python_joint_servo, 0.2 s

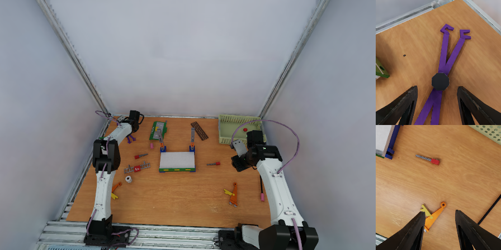R joints -2 78 75 -69 -8 -26, 289 -290 199, 30 14 -94, 43 -90 0, 37. L joints -2 147 122 -38 -37 -50, 590 386 34, 38 59 -71, 84 -55 -1, 49. Camera -51 -64 895, 63 2 -77, 3 -100 0
right.servo_j([-0.030, 1.359, 1.306, -1.206, -0.147, -0.454])
right.gripper.move(0.037)
left.servo_j([-0.034, 2.565, 2.135, -0.664, -0.650, -0.865])
left.gripper.move(0.049)

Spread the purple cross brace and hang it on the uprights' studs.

right.servo_j([-0.030, 1.359, 1.306, -1.206, -0.148, -0.454])
right.gripper.move(0.038)
left.servo_j([-0.018, 2.598, 2.175, -0.646, -0.629, -0.829])
left.gripper.move(0.048)
